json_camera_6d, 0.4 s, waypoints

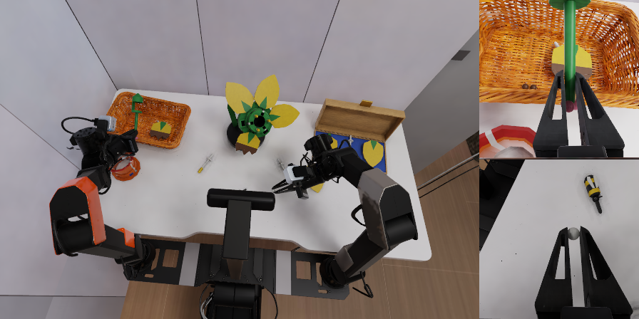R 113 93 821, -81 39 44, -23 -89 39, 10. L -349 -91 886, 26 -56 79, 96 9 -25, 9. Camera 889, 1 -46 -89
{"right": {"position": [0.113, 0.093, 0.821], "rotation": [-0.548, -0.211, -0.809, -0.226, -0.894, 0.386], "gripper": 0.010}, "left": {"position": [-0.349, -0.091, 0.886], "rotation": [-0.074, -0.822, -0.565, 0.963, 0.088, -0.253], "gripper": 0.009}}

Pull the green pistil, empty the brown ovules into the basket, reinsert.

{"right": {"position": [0.113, 0.092, 0.820], "rotation": [-0.549, -0.214, -0.808, -0.224, -0.894, 0.389], "gripper": 0.004}, "left": {"position": [-0.336, -0.087, 0.883], "rotation": [-0.108, -0.839, -0.534, 0.949, 0.074, -0.307], "gripper": 0.000}}
